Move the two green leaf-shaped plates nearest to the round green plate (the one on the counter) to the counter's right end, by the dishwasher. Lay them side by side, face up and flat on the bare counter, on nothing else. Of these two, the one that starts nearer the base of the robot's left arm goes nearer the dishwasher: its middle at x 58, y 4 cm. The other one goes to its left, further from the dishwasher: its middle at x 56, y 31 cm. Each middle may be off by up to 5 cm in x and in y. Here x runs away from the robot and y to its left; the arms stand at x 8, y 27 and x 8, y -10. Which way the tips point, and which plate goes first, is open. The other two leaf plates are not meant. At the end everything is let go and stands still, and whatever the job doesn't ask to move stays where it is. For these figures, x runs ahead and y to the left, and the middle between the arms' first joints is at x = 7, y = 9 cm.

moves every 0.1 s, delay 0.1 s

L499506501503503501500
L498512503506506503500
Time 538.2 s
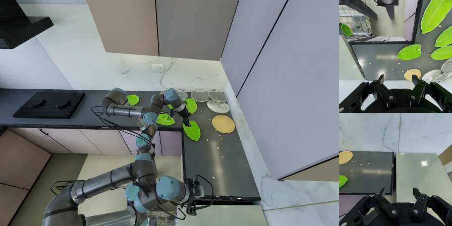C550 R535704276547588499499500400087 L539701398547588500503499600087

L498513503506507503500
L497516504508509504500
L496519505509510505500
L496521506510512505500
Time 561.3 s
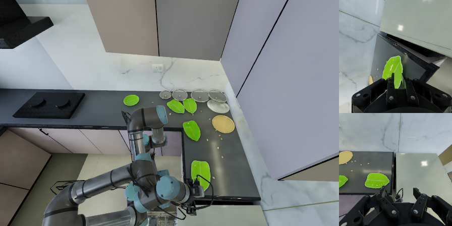C550 R535704276547588499499500400087 L544770304568564537444577469026

L534504546499493502500
L546506567499490502500
L555507589499487503500
L560507612499484503500
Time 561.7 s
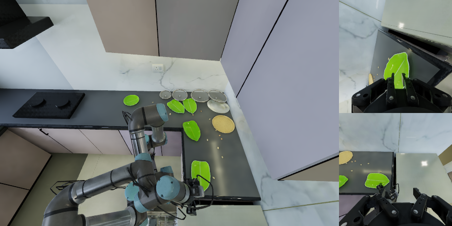C550 R535704276547588499499500400087 L551771314565565540445576466026

L547505593499487502500
L546505609499485502500
L543504626498483501500
L533503604499486501500
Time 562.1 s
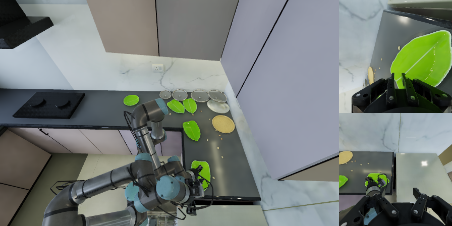C550 R535704276547588499499500400087 L564773338558567546448574459026

L529503625499484500500
L521502644499482500500
L514502619500486500500
L505501639500483500500
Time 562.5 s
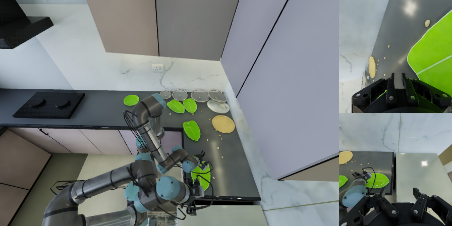C550 R535704276547588499499500400087 L572773367551568553453574451026

L500500603500488500500
L490499625500485499500
L477498643501482499500
L478498619501485499500
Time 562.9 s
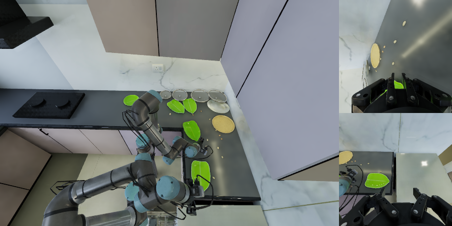C550 R535704276547588499499500400087 L573773396544568559460573446026

L463497634502483499500
L469497598501488499500
L455496612502485499500
L440494621503483499500
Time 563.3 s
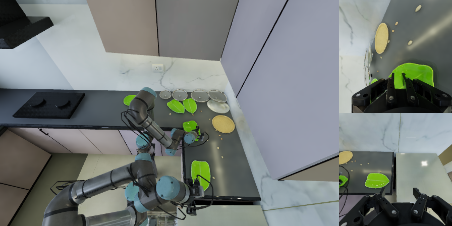C550 R535704276547588499499500400087 L567773426537567564468574441026

L449495598502486499500
L436494604503485499500
L427494602503485499500
L417493602504484499500
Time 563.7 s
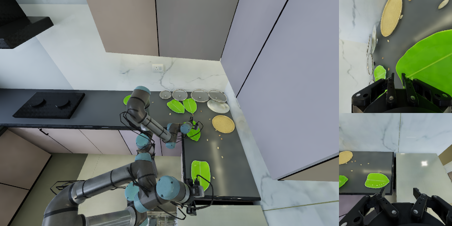C550 R535704276547588499499500400087 L554771452529565570476576439026

L432494578503487500500
L432494570503488500500
L436495558503489500500
L442495550503490500500
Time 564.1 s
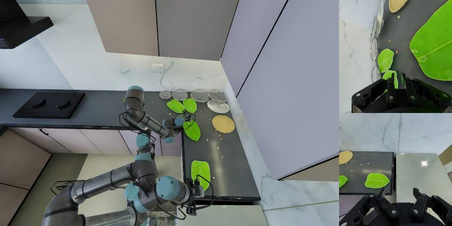C550 R535704276547588499499500400087 L537770473521563574483577439026

L453497538503492500500
L467498525502495500500
L480499515501497500500
L489499508
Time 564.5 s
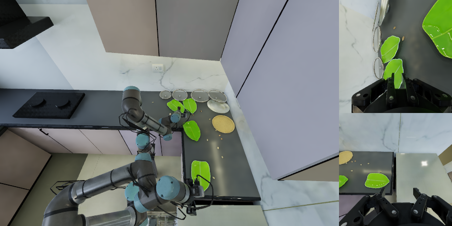C550 R535704276547588499499500400087 L525769483516562577488579440026

L494500504
L496500502
L498500501
hold
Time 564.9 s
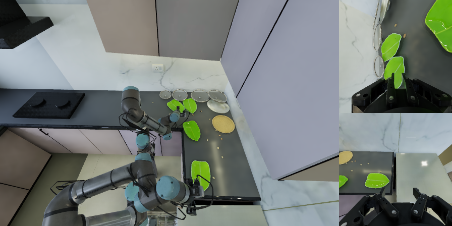C550 R535704276547588499499500400087 L524769484516562577488579440026

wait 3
L500504500
L501508500
L502514500
L502518500
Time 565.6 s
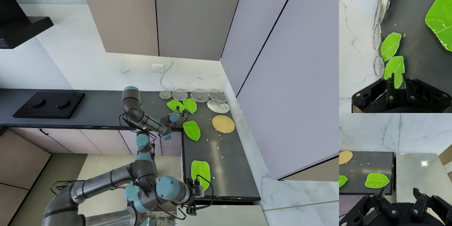C550 R535704276547588499499500400087 L523769484516562577488579440026

L503521501
L503522502
L503523504
L503523506
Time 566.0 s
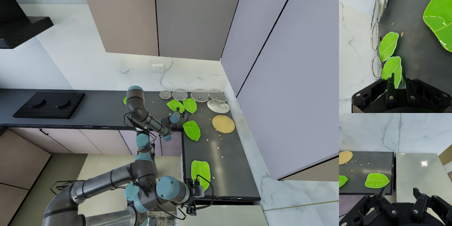C550 R535704276547588499499500400087 L524774484516562577488579440026

L503522509
L504521511
L504517513
L504514514
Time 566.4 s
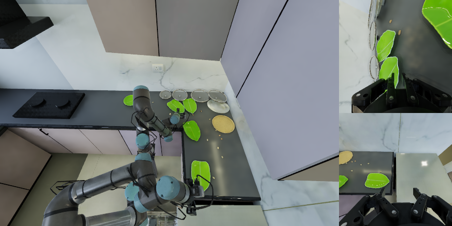C550 R535704276547588499499500400087 L524779486515562577488579440026

L504510513
L504508513
L503505511500500500491
L503504510500500500491
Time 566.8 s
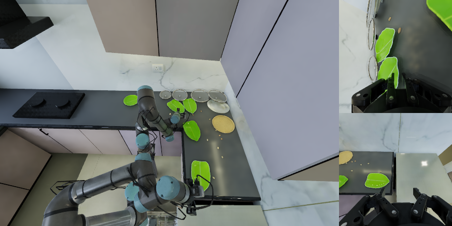C550 R535704276547588499499500400087 L525782489515562577488579440026

L503502508500500500491
L502502507
L502501505500500500481
L501501504500500500483
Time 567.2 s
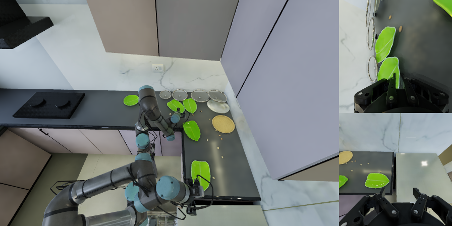C550 R535704276547588499499500400087 L526783491515562577488579439017

L501501502500500500483
L501501501500500500483
L501501501500500500494
L501501501500500500494
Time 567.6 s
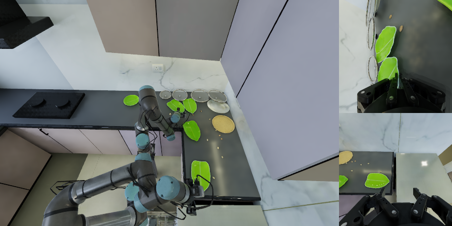C550 R535704276547588499499500400087 L526783492515562577488579440006

L500500499500500500494
L498499498
L495497495
L492495493
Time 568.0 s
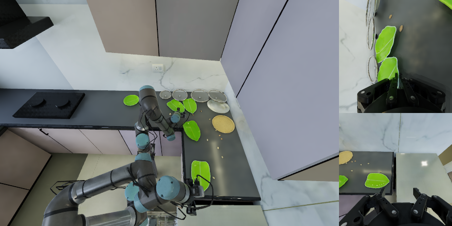C550 R535704276547588499499500400087 L526783492515562577488579440006

L490492491
L488489490
L489486491504500499494
L489483492507500499494
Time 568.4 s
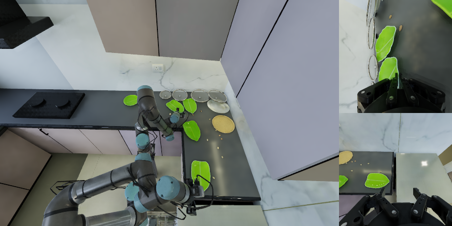C550 R535704276547588499499500400087 L524781490515562577488579439006

L491481494509500498495
L493478495511500498495
L495477496509500498496
L497476497506500499496
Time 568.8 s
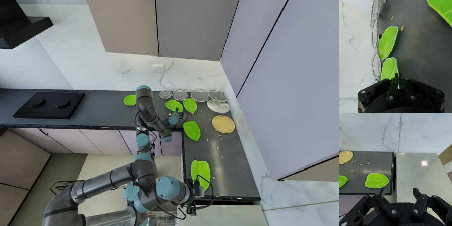C550 R535704276547588499499500400087 L521777489516556581489583445004

L499476497503500499496
L500477497
L503477496501508499496
L506477496501516499496
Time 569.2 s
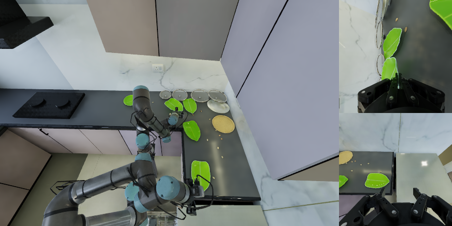C550 R535704276547588499499500400087 L521772488516553583489585448004

L508477495501523500496
L508478495501528500496
L509477494501530500496
L509477494501532500496
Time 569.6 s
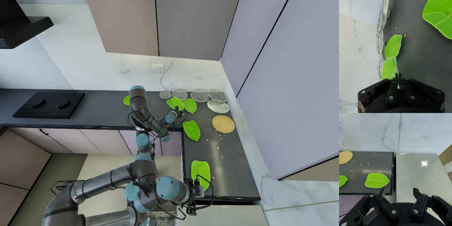C550 R535704276547588499499500400087 L523767487530553579481584450004

L510477493501533499496
L510477493501533499496
L510476493501533499496
L510476493501533499496
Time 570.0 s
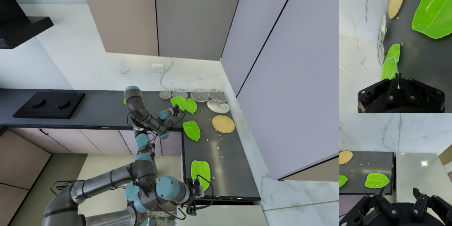C550 R535704276547588499499500400087 L525763486550554568468584457004

L507480495501525499496
L504485496501517499496
L502490498501510499496
L501494499501505500496
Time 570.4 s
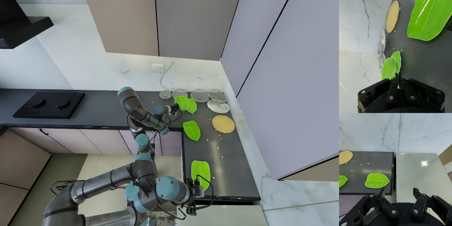C550 R535704276547588499499500400087 L527758484564553556460585465004

L501497499
L500498500
hold
hold
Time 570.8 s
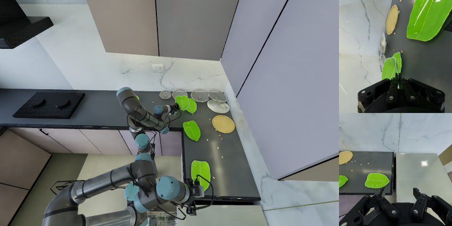C550 R535704276547588499499500400087 L527757484566553554459585467004

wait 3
L506503494499503501496
L522508476499512504496
L543516447499527508496
L564524413499543513496
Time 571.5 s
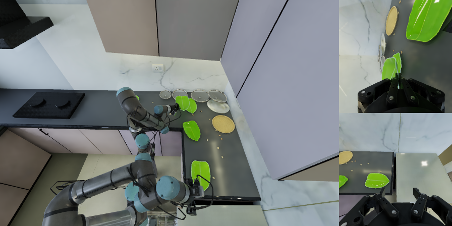C550 R535704276547588499499500400087 L529758482567554552457584468004

L576529377500559515496
L562524394500550512496
L559523371500559511496
L539516403499544508496
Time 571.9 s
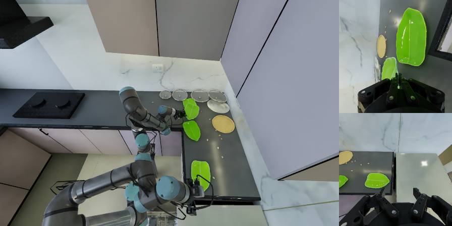C550 R535704276547588499499500400087 L545764459575562523439578489004

L536515379499553507496
L528511360497560505496
L520507384497549504496
L511503374496554502496
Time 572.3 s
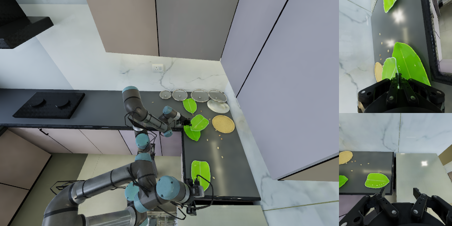C550 R535704276547588499499500400087 L554768431574567489435574516004

L502498377495552500496
L495494384494549498496
L493493405494540497496
L493494435496528498496
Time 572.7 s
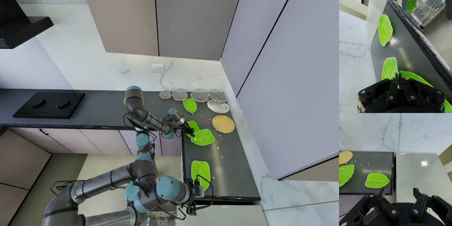C550 R535704276547588499499500400087 L556768402561567457446575539004

L495495462497517498496
L497498480498509499496
L498499490499504500496
L499500495
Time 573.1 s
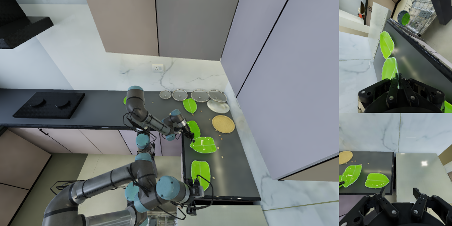C550 R535704276547588499499500400087 L554767390554564445455577546004

L499500497
hold
hold
hold
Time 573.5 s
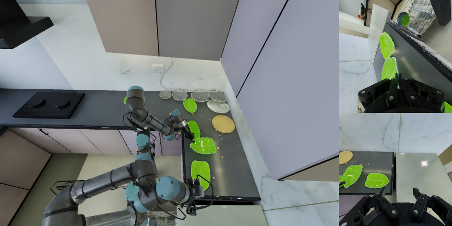C550 R535704276547588499499500400087 L554767389553564444456577546004

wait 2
L500504501
L500508501501501500496
L500514501
L499519501501502501496
L499522501
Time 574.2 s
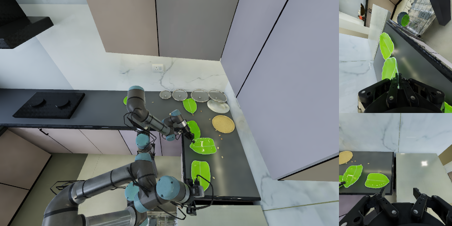C550 R535704276547588499499500400087 L554768389552564444456577547004

L498523502501501502496
L498523502501501502496
L498524502502501501496
L498523501502502501496
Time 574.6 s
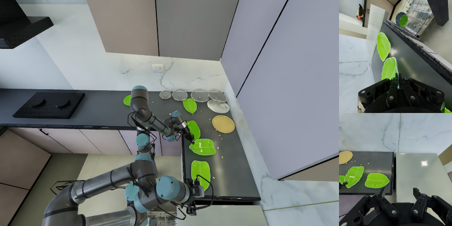C550 R535704276547588499499500400087 L554773389551565444456576548004

L499521501
L499519501
L499517501
L499515501
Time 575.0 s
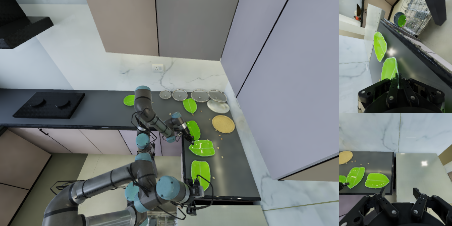C550 R535704276547588499499500400087 L554777389550566444456575550004

L499514501
L499511501
L499510501
L499507501
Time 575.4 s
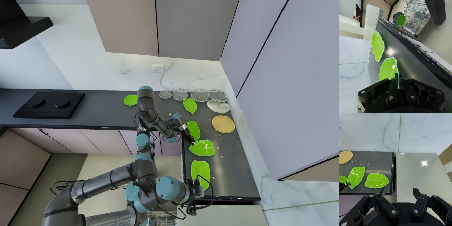C550 R535704276547588499499500400087 L554780389550566444457575550005

L498506501
L498504501500500501521
L498504501500500501521
L498503501500500501521
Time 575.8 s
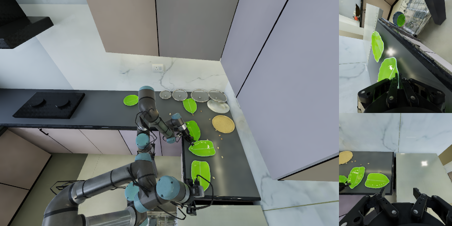C550 R535704276547588499499500400087 L554781389550566444457575550005

L498502501500500501521
L498501503500500501511
L497500504
L494498507
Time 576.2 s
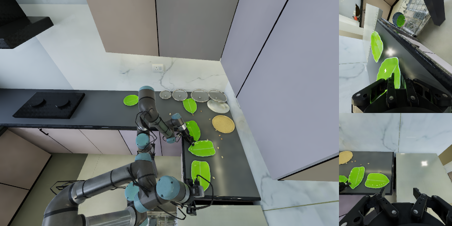C550 R535704276547588499499500400087 L553782389549567444456574550026

L493496509
L491492511
L489489512
L490485512
